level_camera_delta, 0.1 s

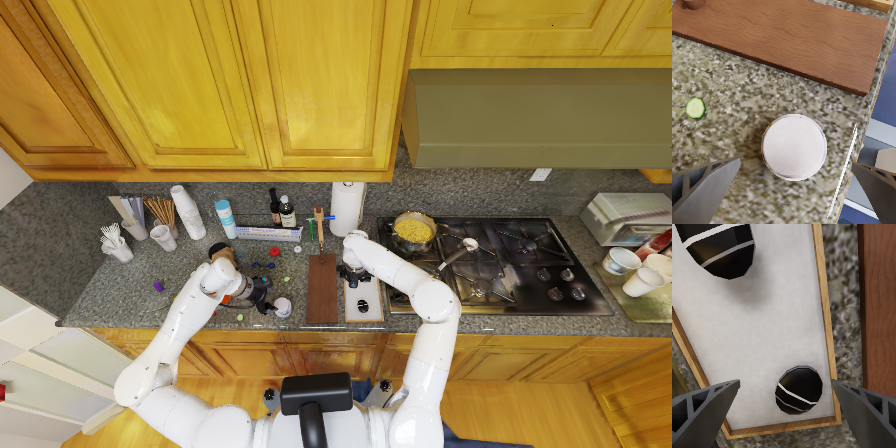R 70 1035 636, 5 98 19, -98 0 21, 64. L -253 1014 533, 44 88 16, 35 -1 -94, 77. Camera 1111, -1 74 68, 100 1 0

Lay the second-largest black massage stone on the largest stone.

R513488456501473501500 L500500500500500500501
